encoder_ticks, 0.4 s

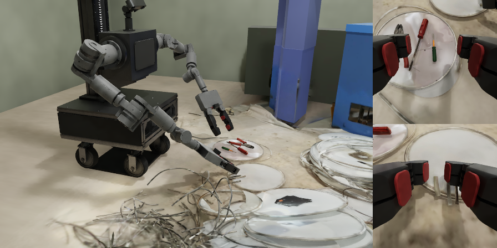R joints 145 -93 -36 30 -99 -10 16, 606 42 47, 57 56 -60, 69 -73 -2, 44. L joints -93 -19 162 -123 22 36 -76, 467 360 146, 55 -28 -79, -49 -87 -3, 106. Camera 941 -1677 952, -32 88 -34, 94 34 0
3695,985,1641,2386,927,1940,2228,44,989,1830,3896,644,2298,2455,1182,106

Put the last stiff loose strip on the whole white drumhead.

3469,1196,1899,2611,992,1732,1775,45,970,1825,3929,643,2329,2469,1156,106
